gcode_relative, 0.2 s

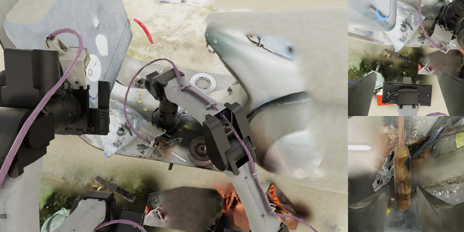R 313 100 33, -26 8 -96, 39 92 -2, 40. L 144 245 349, 71 7 -70, 10 -100 0, 87. Camera -116 6 811, 54 10 -84, 18 -98 0

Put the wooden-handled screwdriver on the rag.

T1 G91 G1 X0.1 Y0.0 Z0.4 A0.0 B0.0 C0.0 S39.5
